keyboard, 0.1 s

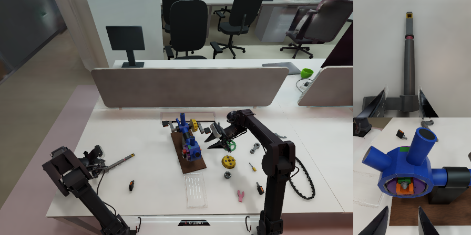R 159 720 474, -83 52 -22, -26 -1 96, 35. L -379 839 426, 54 75 39, 59 -1 -81, 36. Camera 890, 0 74 67, 100 0 0

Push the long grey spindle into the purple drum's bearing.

L> x1
